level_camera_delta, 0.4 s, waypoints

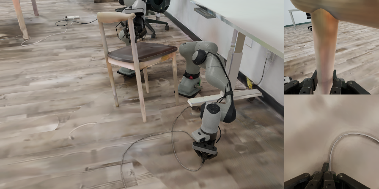R 346 1077 925, -3 100 -9, -92 1 38, 0. L -52 507 1293, -13 33 -93, -98 9 17, 31. Camera 1107, 0 56 83, 100 0 0

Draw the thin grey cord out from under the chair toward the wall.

R503500504500501499499 L500500500500500500470
